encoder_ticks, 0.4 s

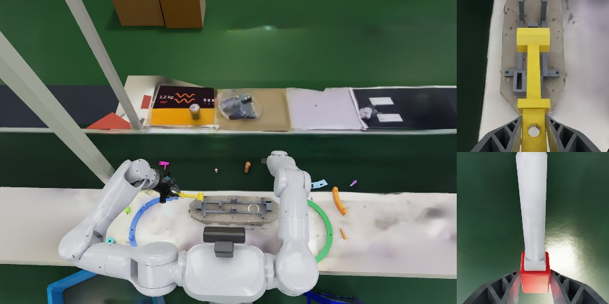R joints -1 -85 -85 -48 -5 -10 1, 631 -225 29, 53 -1 -85, 4 100 1, 20. L joints 54 -15 -48 -103 -22 18 -75, 350 236 193, 1 -53 -85, -100 -2 0, 18. Camera -124 -32 1317, 53 4 -85, 3 -100 -2
2042,1083,1077,1502,1995,1935,2062,20,2667,1876,1499,881,1796,2253,1191,18

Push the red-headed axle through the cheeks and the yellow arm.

2115,1084,1076,1412,1991,1932,2071,0,2667,1876,1499,881,1796,2253,1191,0
